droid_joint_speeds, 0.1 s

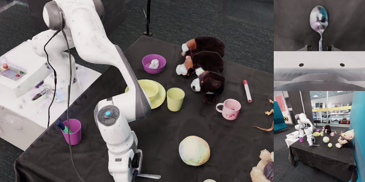R joints -23 28 -10 -102 25 137 -27, 586 -346 43, 21 8 -97, -38 92 0, 36. Camera 904 -864 982, -37 64 -68, 87 50 0

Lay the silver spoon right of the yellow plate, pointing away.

[-0.01, 0.04, 0.01, 0.00, 0.02, 0.04, -0.02, 0.55]
